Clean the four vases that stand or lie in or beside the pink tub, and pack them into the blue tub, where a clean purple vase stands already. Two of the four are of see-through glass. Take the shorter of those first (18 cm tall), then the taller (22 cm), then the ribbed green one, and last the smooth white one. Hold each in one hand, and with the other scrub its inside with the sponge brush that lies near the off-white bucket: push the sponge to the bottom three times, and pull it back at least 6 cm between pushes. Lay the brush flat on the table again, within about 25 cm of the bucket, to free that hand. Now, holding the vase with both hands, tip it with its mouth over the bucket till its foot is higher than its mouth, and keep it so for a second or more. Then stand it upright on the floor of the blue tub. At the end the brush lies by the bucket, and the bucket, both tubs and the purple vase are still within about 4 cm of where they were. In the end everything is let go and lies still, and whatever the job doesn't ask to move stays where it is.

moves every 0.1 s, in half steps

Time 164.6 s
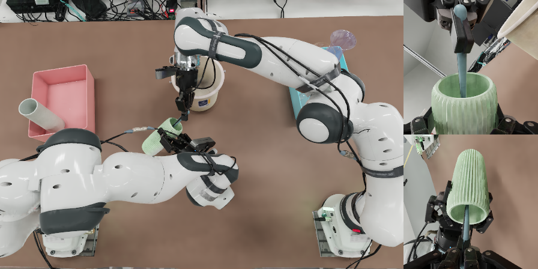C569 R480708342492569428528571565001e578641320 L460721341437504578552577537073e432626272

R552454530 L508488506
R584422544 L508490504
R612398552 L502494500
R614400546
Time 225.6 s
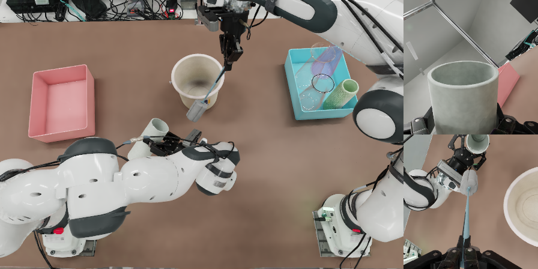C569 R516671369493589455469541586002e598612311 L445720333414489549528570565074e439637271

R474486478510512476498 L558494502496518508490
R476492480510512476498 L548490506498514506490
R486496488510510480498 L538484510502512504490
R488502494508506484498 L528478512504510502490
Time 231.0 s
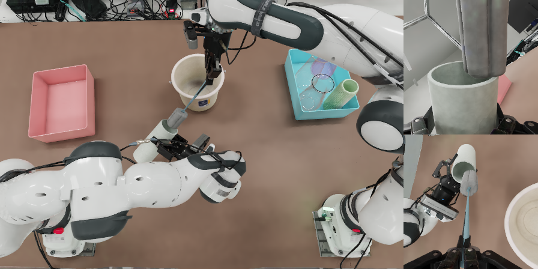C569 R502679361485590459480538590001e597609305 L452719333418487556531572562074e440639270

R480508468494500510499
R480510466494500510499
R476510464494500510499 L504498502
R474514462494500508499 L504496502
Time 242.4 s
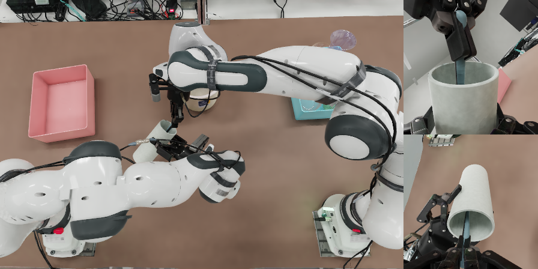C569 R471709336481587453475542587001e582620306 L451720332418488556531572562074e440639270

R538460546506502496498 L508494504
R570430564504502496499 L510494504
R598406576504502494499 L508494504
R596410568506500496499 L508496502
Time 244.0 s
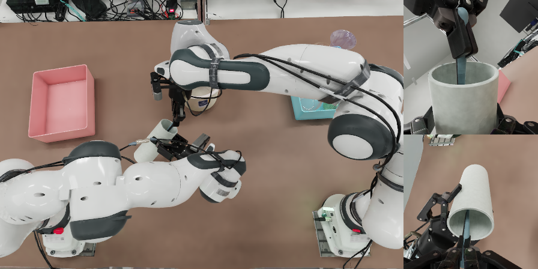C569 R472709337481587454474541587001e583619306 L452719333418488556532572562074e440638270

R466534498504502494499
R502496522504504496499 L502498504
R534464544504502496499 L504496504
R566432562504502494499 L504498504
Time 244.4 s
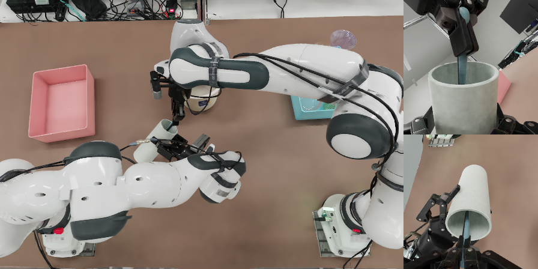C569 R472708338481587454475541587001e583619306 L452719333419487557532572562074e440639270

R594408574504502494499
R592410568506500496499
R582424556506500496499
R536476522506498496499
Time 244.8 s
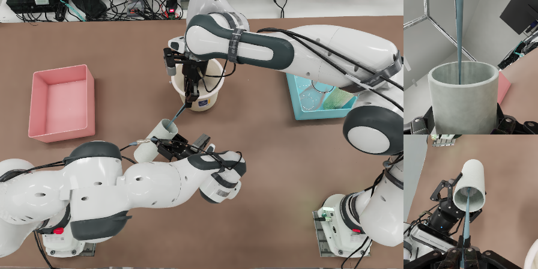C569 R485692349481587454477541588001e590614306 L452718333419487557532572562074e440639270

R498522494504498496499
R464560472504498496499
R444580462 L498504498
R430588462 L498504498
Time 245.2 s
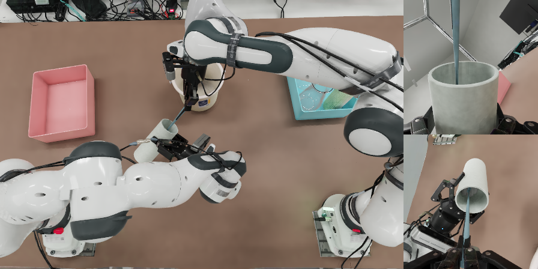C569 R482696345481587454475541588001e590614305 L452718333419487557532572562074e440639270

R440574472 L498504498
R440572472 L498504498
R438572474504502496499 L498504498
R430574470504502496499 L498504498
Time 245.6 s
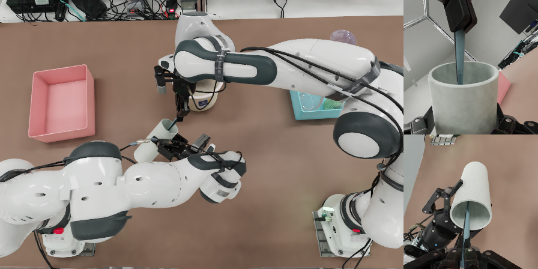C569 R476704340481587454475541588001e586617306 L452718333419487557532572562074e440639270

R440562478504502496499 L498504498
R452548488504502496499 L498504498
R466534498504502494499
R496504520504504496499 L502498502
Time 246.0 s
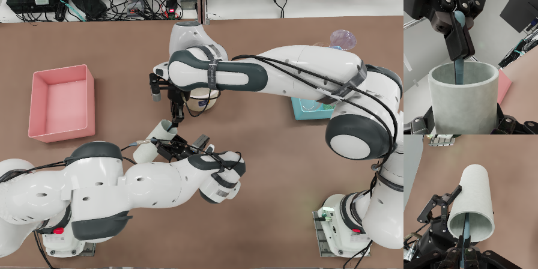C569 R471709336481587453474542587001e583619306 L451720333418487556531573562074e440639270

R524476536506504496499 L504494502
R552448554504502496499 L504494502
R580422564504502494499 L502496500
R596406570504500494499
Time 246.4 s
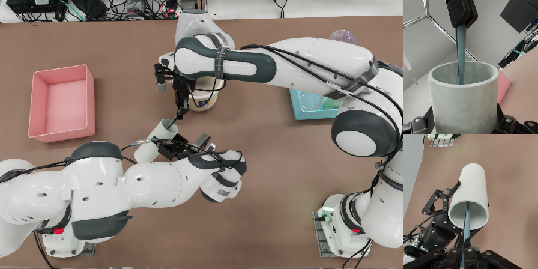C569 R476704341481586454476542588001e585618307 L452719333418487556531572562074e440639270

R602402570506500496499
R602404568506498496499
R600410566506498496498
R598414564
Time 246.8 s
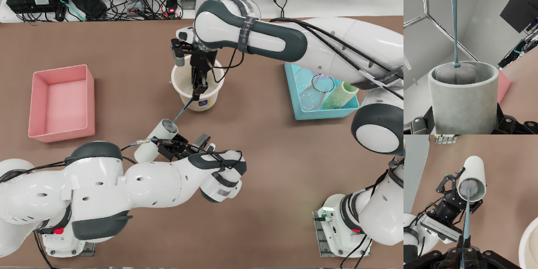C569 R493686353481587454476541588001e595611305 L452719333418487556531572562074e440639270

R596414566
R582426560
R568438552
R540464536
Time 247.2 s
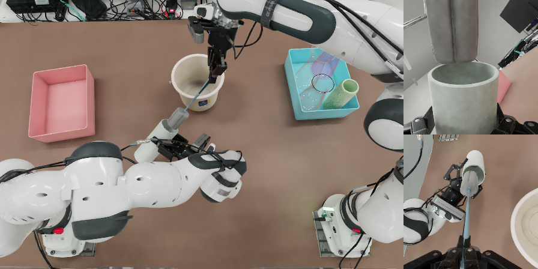C569 R504674360482587455476541588001e600608305 L452719333418487556531572562074e440639270

R518486522
R504502512
R500508508
R500508508
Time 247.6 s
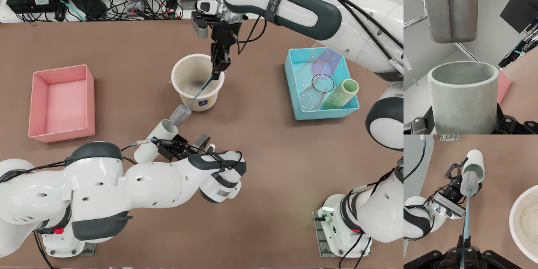C569 R507671361481587455476541588001e600607305 L452719333418487556531572562074e440639270

R500508510
R500508510
R500508510
R500508510
R500508510
R500508510
R498508508
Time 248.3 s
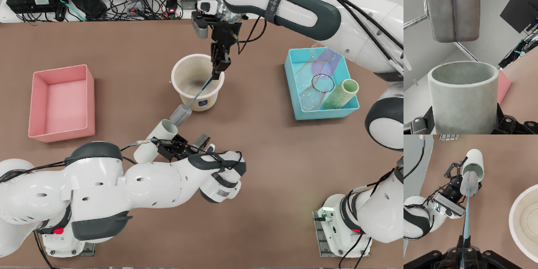C569 R507672362482587455476541588001e600607305 L452719333418487556531572562074e440639270

R498508508
R498506506
R500504506
R500502506
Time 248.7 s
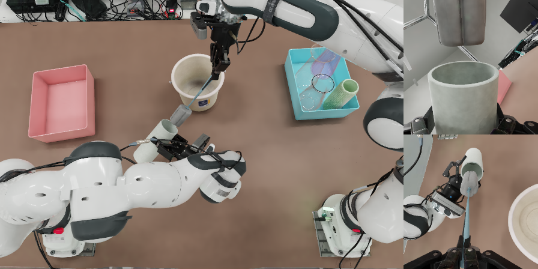C569 R507672362482588455476540588001e600608305 L452719333418487556531572562074e440639270

R500502506
hold
hold
hold
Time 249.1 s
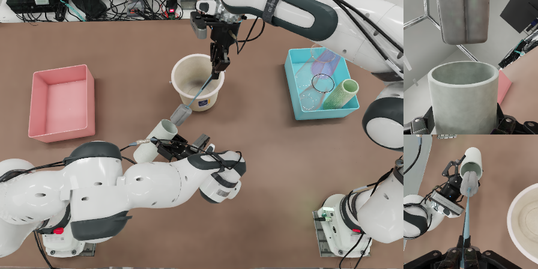C569 R507672363483588456476540589001e600608306 L452719333418487556531572562074e440639270

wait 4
R510500506498500502499
R518500512498498504499
R534522524496494514499
R546542532492490522499
R540544526490492522499
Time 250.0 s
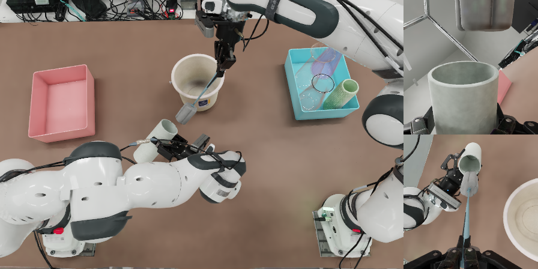C569 R512676367483587455471539587001e601609307 L452719333418487556531572562074e440639270

R534560522488494528499
R524568516490494532499
R524576514490492536499
R516556506492496528499
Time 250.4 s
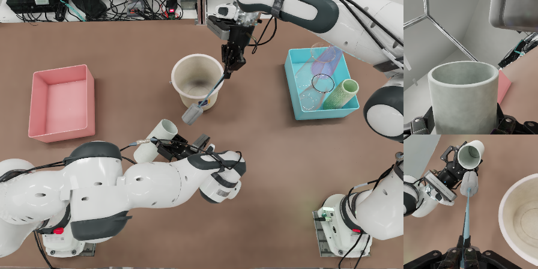C569 R518686371476583450461539583001e604610310 L452719333418487556531572562074e440639270

R516558504492498528499
R512560504492498530499
R514572504492498534499
R510558502494500528499
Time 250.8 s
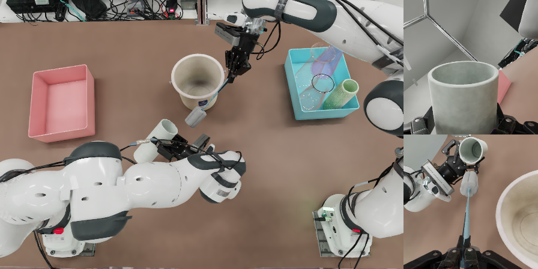C569 R521696373470579447453536580001e606611313 L452719333418487556531572562074e440639270

R510564502494502528499
R508568502496500528499
R508576500496500532499
R506560498496502526499
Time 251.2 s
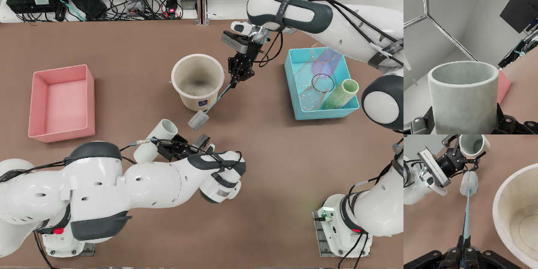C569 R524708375464575444446532578001e607613317 L452719333418487556531572562074e440639270

R504564498496502528499
R502568498496502530499
R502576496496502534499
R500560496496504528499
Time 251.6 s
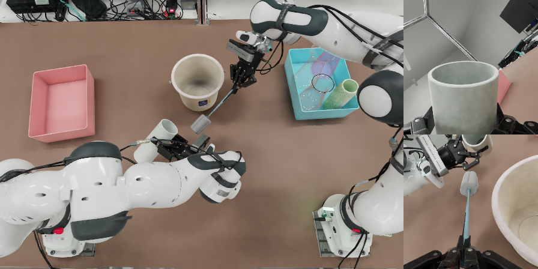C569 R526719375458570442440526575001e608617321 L452719333418487556531572562074e440639270

R498564494496504530499
R492566492498504532499
R492574490498504536499
R492556492498506528499
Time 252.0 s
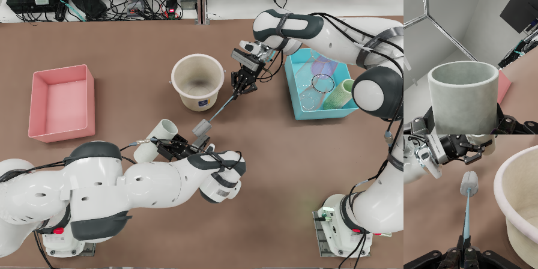C569 R528731375452564440435519573001e609622326 L452719333418487556531572562074e440639270

R492560490498506530499
R488562490500506534499
R486570488502506538499
R486574488500506534499
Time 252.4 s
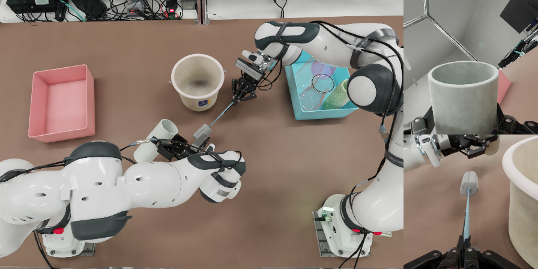C569 R528743373445558440431509572001e610629331 L452719333418487556531572562074e440639270

R488568490500508530499
R486554494498510524499
R482538498498510520499
R480524502500510518499
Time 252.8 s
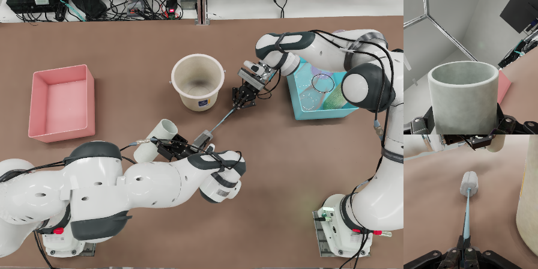C569 R528754371441553439430503571001e611636335 L452719333418487556531572562074e440639270

R480510506500510514499
R482506508500510512499
R484502508498512510499
R484504508498512508499
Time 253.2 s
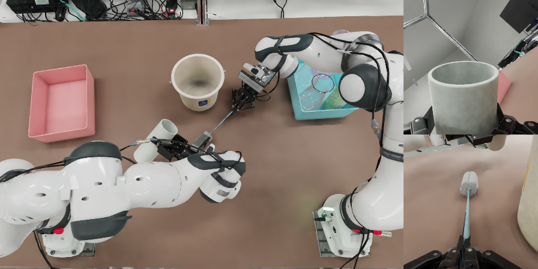C569 R528757371440552439429501570001e611639336 L452719333418487556531572562074e440639270

R484506508498512508499
R484508508498512508499
R484510508498512508499
R486506508498512506499
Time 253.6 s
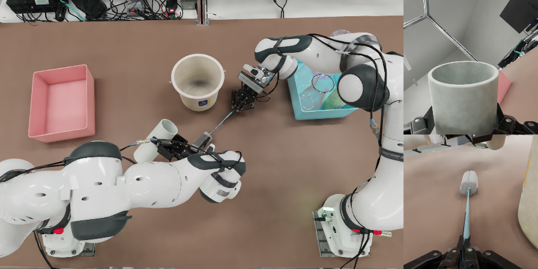C569 R528759371440551439429501571001e611640337 L452719333418487556531572562074e440639270

R486504508500512506499
R486500508500512506499
R486498508500512506499
R486498508500512506499
R486498508500512506499
R486498508500512506499
R486496506500512506499
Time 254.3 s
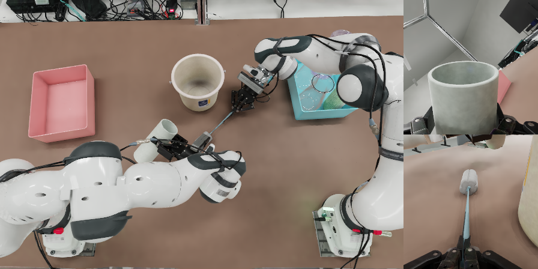C569 R528759371440551439429501571001e611641337 L452719333418487556531572562074e440639270

R486496506500512506499
R492496504498510504499
R494496502498508504499
R494496502498508504499
R494494502498508504499
R494494502498508504499
R494494502500508504499
R494494502500508504499
R494494502500508504499
R494494500498506504499
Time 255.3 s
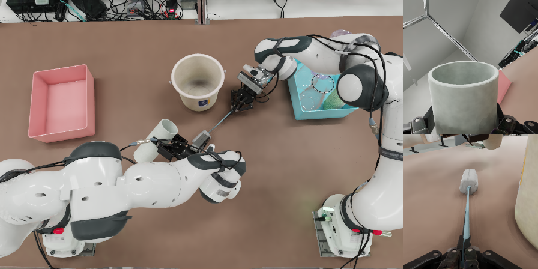C569 R527760372438550440431500572001e612641338 L452719333418487556531572562074e440639270

R494494500498506504499
R496494498498506504499
R498494498498506502499
R498494498
R498494498
R498494496
R498494496
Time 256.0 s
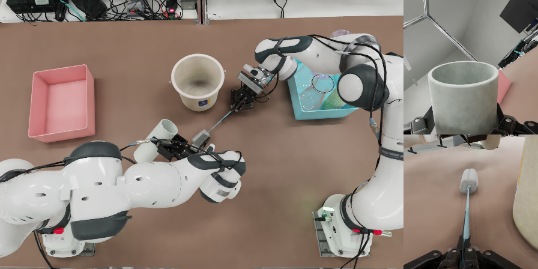C569 R526760372437550441431500573001e612641338 L452719333418487556531572562074e440639270

R498494496498504502540
R498492498498504502540
R502484500498504502540 L510496508498502500490
R506474504498504502535 L518492514496504498490
